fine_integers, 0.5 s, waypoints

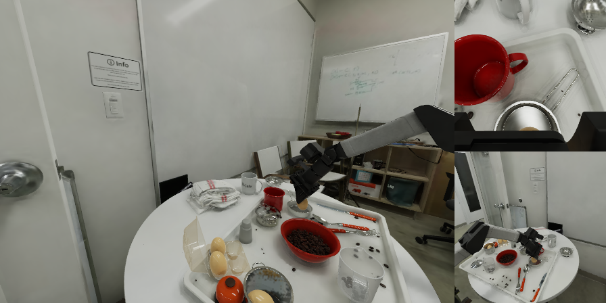R 578 -165 64, 56 -9 -82, -17 -99 0, 40. Camera 408 533 426, 62 -75 -24, -77 -64 1
57750,-16529,6361,29445,-2578,9174,4044

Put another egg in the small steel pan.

57732,-16503,5776,29405,-2567,9263,3438
